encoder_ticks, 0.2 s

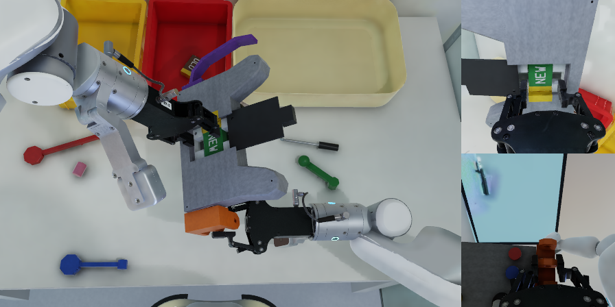R joints 59 58 -94 -101 -114 34 -44, 310 -3 195, -7 99 10, -100 -6 -7, 24. L joints -120 39 112 -93 -20 -37 -51, 425 34 266, 4 -56 -83, -11 82 -56, 39. Camera 162 5 857, 37 -3 -93, 2 -100 3
2721,2708,978,896,747,2430,1545,24,679,2486,3326,990,1824,1625,1472,39

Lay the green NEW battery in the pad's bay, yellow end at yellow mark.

2721,2708,978,896,747,2430,1545,0,670,2494,3324,991,1816,1618,1464,39
